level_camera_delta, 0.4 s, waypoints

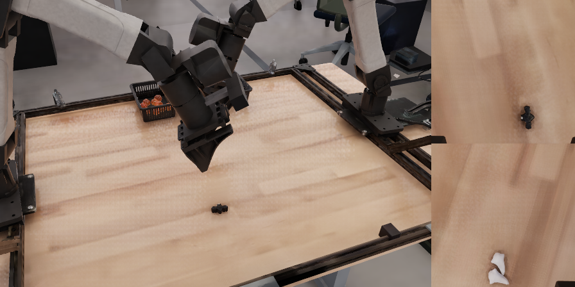R 8 512 862, -35 90 -25, -60 -1 80, 31. L -28 489 632, 46 89 3, 9 0 -100, 34. Camera 595, 0 57 82, 100 0 0

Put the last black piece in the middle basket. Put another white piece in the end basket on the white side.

R498507497501493498501 L508530461499491505501
